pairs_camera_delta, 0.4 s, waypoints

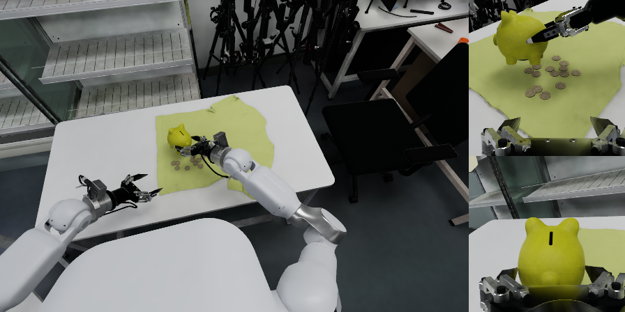R -214 -60 994, -77 -27 57, 63 -46 63, 87. L -311 99 916, 53 -24 81, 76 55 -34, 88. Camera 913, -1 -51 -86

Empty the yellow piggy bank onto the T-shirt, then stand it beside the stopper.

R: position x=-3 y=+3 z=-1 rotation rx=+28.7 ry=+9.7 rz=-22.2 grip=-40 | L: position x=+0 y=+0 z=+0 rotation rx=+0.0 ry=+0.0 rz=+0.0
